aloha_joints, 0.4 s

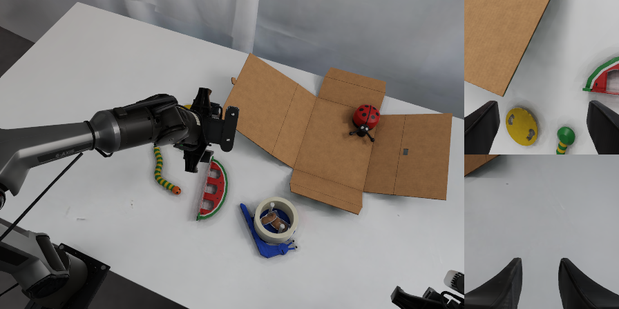R joints -24 46 -24 -2 33 1, 218 -329 151, 64 -9 -77, -14 -99 1, 28. L joints -20 93 -59 19 32 39, 366 152 130, 52 -6 -85, -84 -19 -50, 71. Camera 26 -50 732, 45 20 -87, 41 -91 0
[-0.348, 1.632, -1.027, 0.339, 0.564, 0.685, 0.71, -0.418, 0.808, -0.427, -0.038, 0.583, 0.021, 0.28]

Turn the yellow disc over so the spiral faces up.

[-0.012, 1.570, -0.791, 0.563, 0.042, 0.238, 0.90, -0.418, 0.808, -0.427, -0.038, 0.583, 0.021, 0.27]
